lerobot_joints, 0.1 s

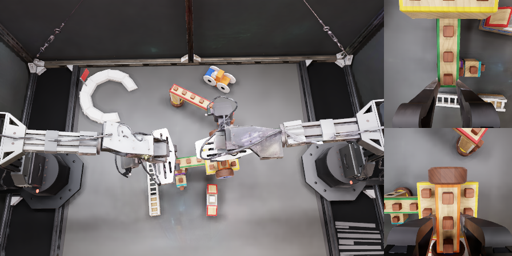R joints 0 7 5 -10 78 87, 27 -83 159, 15 1 -99, 10 -99 1, 31. L joints 1 7 16 2 59 172, 14 54 113, 2 -16 -99, -99 -12 0, 22. Camera -146 0 925, 31 0 -95, -3 -100 -1
{"right_j1.pos": 0.1, "right_j2.pos": 7.4, "right_j3.pos": 5.2, "right_j4.pos": -10.4, "right_j5.pos": 78.3, "right_j6.pos": 87.0, "right_grip.pos": 55, "left_j1.pos": 1.2, "left_j2.pos": 7.2, "left_j3.pos": 15.8, "left_j4.pos": 2.2, "left_j5.pos": 58.8, "left_j6.pos": 171.9, "left_grip.pos": 39}

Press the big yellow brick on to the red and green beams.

{"right_j1.pos": 0.1, "right_j2.pos": 7.8, "right_j3.pos": 5.2, "right_j4.pos": -10.5, "right_j5.pos": 78.0, "right_j6.pos": 87.4, "right_grip.pos": 0, "left_j1.pos": 0.9, "left_j2.pos": 7.3, "left_j3.pos": 15.8, "left_j4.pos": 2.7, "left_j5.pos": 58.3, "left_j6.pos": 171.9, "left_grip.pos": 38}
